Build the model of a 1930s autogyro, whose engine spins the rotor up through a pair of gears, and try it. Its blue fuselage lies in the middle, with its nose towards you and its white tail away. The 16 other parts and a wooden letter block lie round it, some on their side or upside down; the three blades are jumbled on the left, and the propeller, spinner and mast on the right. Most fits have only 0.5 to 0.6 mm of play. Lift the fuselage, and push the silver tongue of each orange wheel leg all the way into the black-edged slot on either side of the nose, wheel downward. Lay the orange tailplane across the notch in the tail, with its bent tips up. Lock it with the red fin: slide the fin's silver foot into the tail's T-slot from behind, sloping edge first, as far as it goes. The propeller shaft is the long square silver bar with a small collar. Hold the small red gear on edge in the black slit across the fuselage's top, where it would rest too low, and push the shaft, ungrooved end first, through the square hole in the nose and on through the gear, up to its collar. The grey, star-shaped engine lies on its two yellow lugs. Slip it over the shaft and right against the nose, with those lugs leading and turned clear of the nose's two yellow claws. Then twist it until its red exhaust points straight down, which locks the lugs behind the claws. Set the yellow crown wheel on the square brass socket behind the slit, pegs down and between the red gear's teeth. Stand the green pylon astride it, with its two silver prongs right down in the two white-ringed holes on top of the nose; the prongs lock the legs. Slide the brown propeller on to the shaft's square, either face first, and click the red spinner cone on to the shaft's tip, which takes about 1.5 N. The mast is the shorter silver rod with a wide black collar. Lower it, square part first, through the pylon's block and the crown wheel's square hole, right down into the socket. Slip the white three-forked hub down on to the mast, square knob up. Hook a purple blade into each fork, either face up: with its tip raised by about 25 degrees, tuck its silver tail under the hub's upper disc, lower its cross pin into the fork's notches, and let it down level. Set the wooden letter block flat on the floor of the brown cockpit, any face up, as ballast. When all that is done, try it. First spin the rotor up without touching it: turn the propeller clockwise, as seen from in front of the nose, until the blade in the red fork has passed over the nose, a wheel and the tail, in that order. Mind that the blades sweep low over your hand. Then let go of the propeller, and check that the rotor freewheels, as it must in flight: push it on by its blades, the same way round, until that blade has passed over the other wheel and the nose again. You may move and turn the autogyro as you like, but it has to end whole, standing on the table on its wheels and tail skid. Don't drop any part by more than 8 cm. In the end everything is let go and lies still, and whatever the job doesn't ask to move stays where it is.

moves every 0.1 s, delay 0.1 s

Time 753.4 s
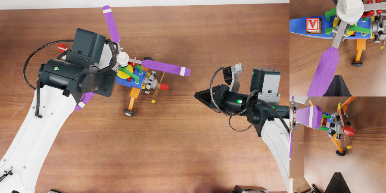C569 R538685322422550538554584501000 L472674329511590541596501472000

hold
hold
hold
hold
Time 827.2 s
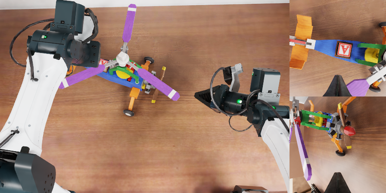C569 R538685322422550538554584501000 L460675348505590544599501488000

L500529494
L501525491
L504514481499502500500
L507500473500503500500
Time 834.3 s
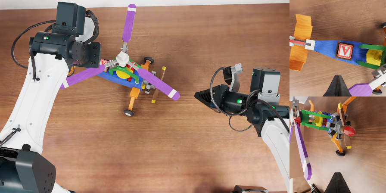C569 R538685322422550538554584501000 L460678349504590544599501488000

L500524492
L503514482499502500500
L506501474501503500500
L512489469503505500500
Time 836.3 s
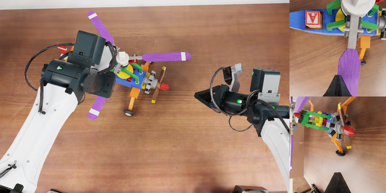C569 R538685322422550538554584501000 L471679329510592538596501473000

L505481500505502499500
L504485501504501499500
L501490500
L500494500
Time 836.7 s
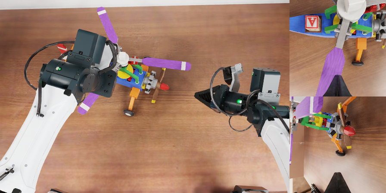C569 R538685322422550538554584501000 L472675329511591540596501472000

L500498499
hold
hold
hold
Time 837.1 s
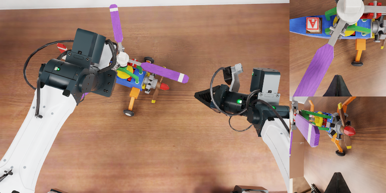C569 R538685322422550538554584501000 L472674329511591541596501472000

hold
hold
hold
hold
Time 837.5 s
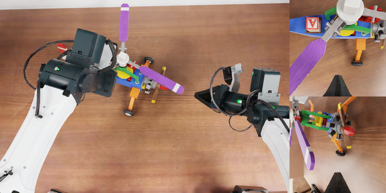C569 R538685322422550538554584501000 L472674329511591541596501472000

hold
hold
hold
hold
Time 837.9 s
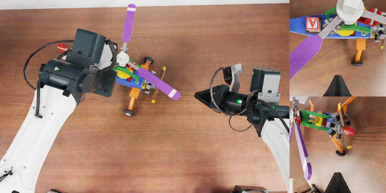C569 R538685322422550538554584501000 L472674329511591541596501472000

hold
hold
L492490509500497500500
L484479517500494500500
L480486526501493500500
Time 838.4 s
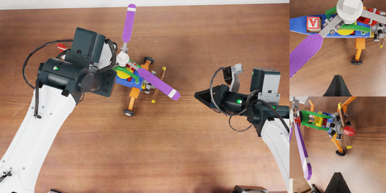C569 R538685322422550538554584501000 L471669330511590542596501473000

L479505527499492500500
L481519521496494501500
L486517519497495501500
L489514517499496501500
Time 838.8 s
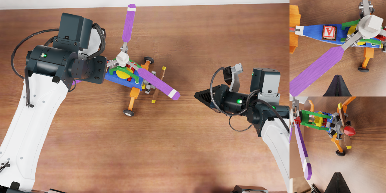C569 R538685322422550538554584501000 L466669335508590543598501480000

L491514514499497500500
L491516512498497500500
L492519510497497501500
L493520509497498501500
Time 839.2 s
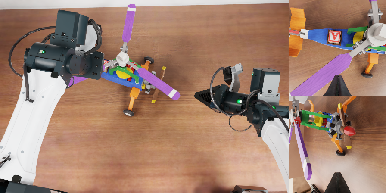C569 R538685322422550538554584501000 L464669339507589545599501483000

L492522508497498501500
L491523507496497501500
L493524504495498501500
L494525502494499501500
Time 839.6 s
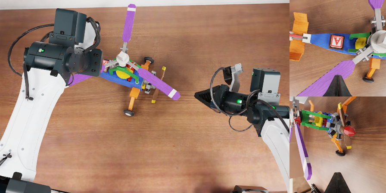C569 R538685322422550538554584501000 L463669341507588547599501484000

L495523501494499501500
L495523501494499501500
L495523501494499501500
L495522500494499501500
L496518500495499501500
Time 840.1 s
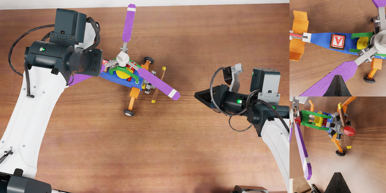C569 R538685322422550538554584501000 L462672341506589545599501485000

L498510500
L499503500
hold
hold
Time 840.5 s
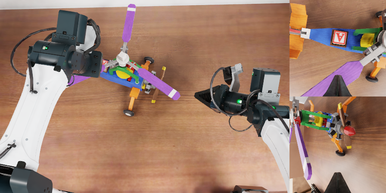C569 R538685322422550538554584501000 L461675341505591542599501486000

hold
L498490510
L495480520500498500500
L496492524
L498507521504498499500
L500519512503499499500
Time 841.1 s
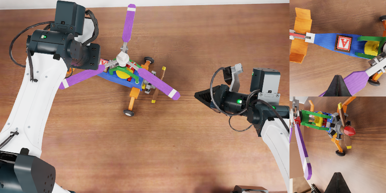C569 R538685322422550538554584501000 L460674348504590543599501488000

L500528502
L500528494
L501524491
L504512481499502500500
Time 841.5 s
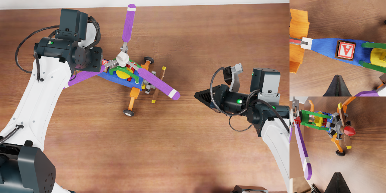C569 R538685322422550538554584501000 L460684348504590542599501488000

L507499474
L512489469503505499500
L518484470505506499500
L521485473504507499500
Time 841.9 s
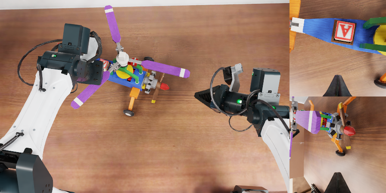C569 R538685322422550538554584501000 L461688338505592540599501485000

L522489477503508499500
L519491482503507499500
L517491484503506499500
L517490487503506499500
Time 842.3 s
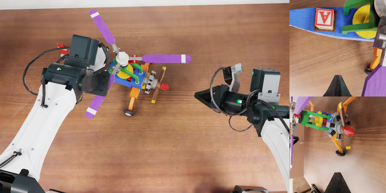C569 R538685322422550538554584501000 L467688332508592539598501478000

L517489489503506499500
L515480491503505499500
L511471492502504499500
L508459495503503499500
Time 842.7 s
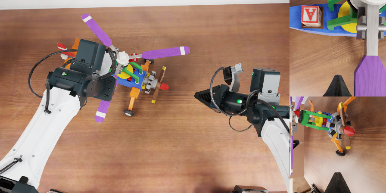C569 R538685322422550538554584501000 L470688329509592538596501474000

L508446503506502498500
L507456505507501498500
L507470504506501498500
L505483500504501498500
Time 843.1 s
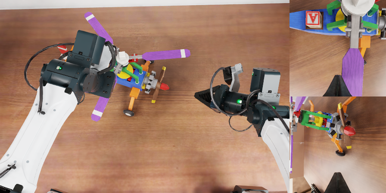C569 R538685322422550538554584501000 L471678329510592538596501473000

L505484500504501499500
L505484500504501499500
L505484501504501499500
L503485501504500498500
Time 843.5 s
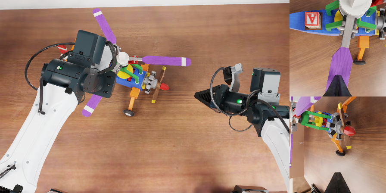C569 R538685322422550538554584501000 L472677329510592539596501472000

L502488500503500499500
L501493499
L501497500
hold
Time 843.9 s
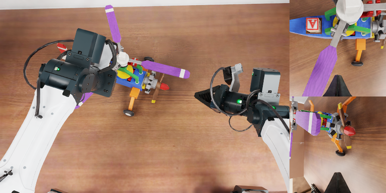C569 R538685322422550538554584501000 L472674329511590541596501471000

hold
hold
hold
hold
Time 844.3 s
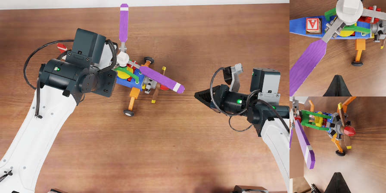C569 R538685322422550538554584501000 L472674329511590541596501471000

hold
hold
hold
hold
